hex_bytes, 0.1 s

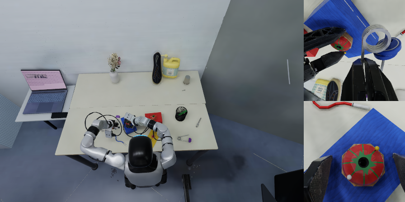R -202 1151 533, -66 71 25, 36 1 93, 64. L -268 1088 489, 32 86 39, -94 23 25, 2. Camera 1213, -1 84 54, 100 1 0

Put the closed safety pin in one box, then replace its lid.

7FD7FB8088008008003A7800800800800800800FFF
